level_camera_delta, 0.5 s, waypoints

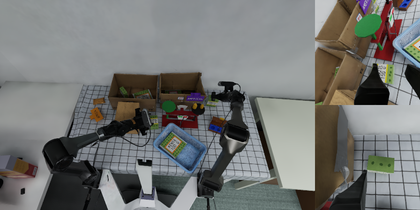R 417 881 636, 0 80 59, 100 2 -3, 100. L -27 838 445, 62 59 52, 28 45 -85, 48. Camera 1026, 1 84 54, 100 -2 0

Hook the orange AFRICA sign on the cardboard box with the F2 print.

R488528514494491499499 L369476568447422466501
